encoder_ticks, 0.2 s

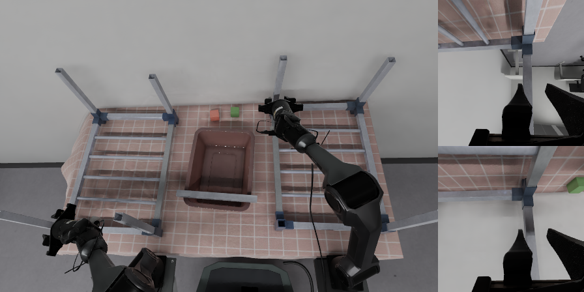R joints 24 117 -87 -61 25 -106, 542 -138 158, 82 -2 -58, 2 100 1, 49. L joints 56 63 -23 93 22 71, 111 583 171, 16 85 -51, -98 18 0, 49. Camera 5 -2 941, 42 9 -90, 0 -100 -9
2322,3379,1055,1358,2333,841,49,2682,2762,1786,3110,2301,2859,49

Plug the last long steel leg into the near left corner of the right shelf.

2348,3307,1117,1379,2353,864,44,2682,2762,1786,3110,2301,2859,50
